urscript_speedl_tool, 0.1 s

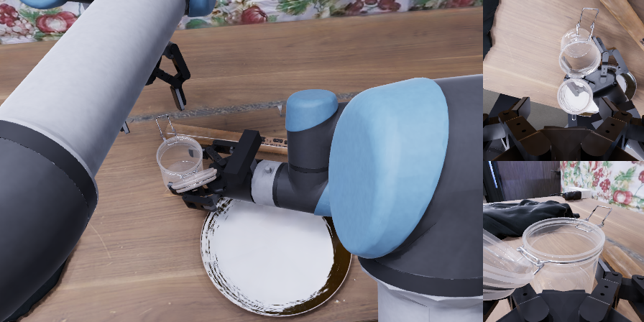R -104 739 488, -88 31 36, 38 0 93, 73. L -137 581 482, 23 89 -40, 87 0 50, 85. Camera 793, 0 82 57, 100 0 0

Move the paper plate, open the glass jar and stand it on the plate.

speedl(in_tool([-0.054, -0.035, -0.173, -0.37, 0.03, 0.14]), a=5) # right
rq_move(105) # right
speedl(in_tool([0.000, 0.000, 0.000, 0.00, 0.00, 0.00]), a=5) # left
rq_move(0) # left
